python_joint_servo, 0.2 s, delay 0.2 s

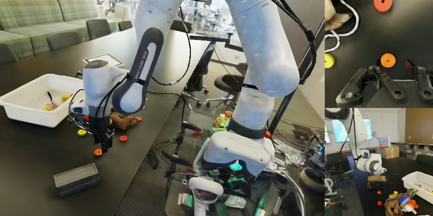R joints 0 36 13 -127 -24 161 -27, 507 148 43, -1 0 -100, -86 50 0, 54. Camera 182 641 604, 17 -83 -52, -95 -28 14
arm.servo_j([0.002, 0.630, 0.224, -2.214, -0.424, 2.801, -0.468])
arm.gripper.move(0.054)

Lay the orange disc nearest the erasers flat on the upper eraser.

arm.servo_j([0.007, 0.670, 0.218, -2.175, -0.428, 2.806, -0.468])
